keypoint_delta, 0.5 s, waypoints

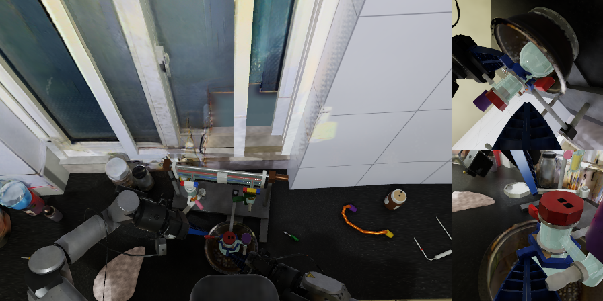R 1 1221 233, -80 38 46, 50 -1 87, 0. L -90 1174 302, 84 52 -13, -34 70 63, 0. Camera 1316, -1 89 45, 100 2 0

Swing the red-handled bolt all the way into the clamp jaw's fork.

R500500500500501500500500500 L485499511497504500501501507
